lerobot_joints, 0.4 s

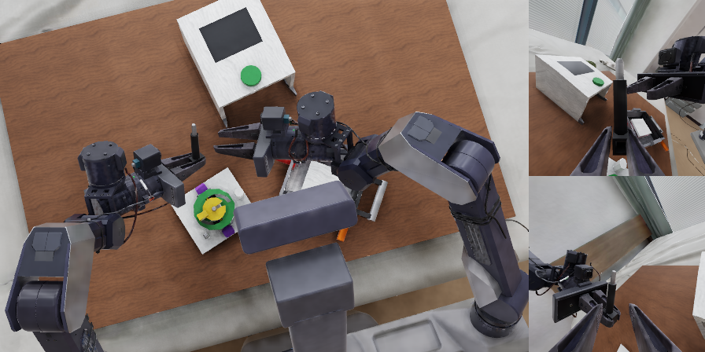R joints 39 113 -56 -53 27 7, 375 42 238, 34 91 -23, 73 -41 -54, 32. L joints -18 100 -46 -32 -45 9, 363 96 203, 25 -87 -43, -74 -46 49, 15. Camera 136 39 1342, 15 -4 -99, -28 -96 0
{"right_j1.pos": 39.4, "right_j2.pos": 112.9, "right_j3.pos": -55.6, "right_j4.pos": -53.5, "right_j5.pos": 26.5, "right_j6.pos": 6.8, "right_grip.pos": 33, "left_j1.pos": -17.5, "left_j2.pos": 100.5, "left_j3.pos": -46.1, "left_j4.pos": -32.4, "left_j5.pos": -44.5, "left_j6.pos": 9.5, "left_grip.pos": 16}

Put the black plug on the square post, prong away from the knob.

{"right_j1.pos": 39.5, "right_j2.pos": 113.0, "right_j3.pos": -55.5, "right_j4.pos": -53.5, "right_j5.pos": 26.7, "right_j6.pos": 6.8, "right_grip.pos": 33, "left_j1.pos": -17.8, "left_j2.pos": 103.3, "left_j3.pos": -45.1, "left_j4.pos": -41.3, "left_j5.pos": -46.9, "left_j6.pos": 5.6, "left_grip.pos": 0}
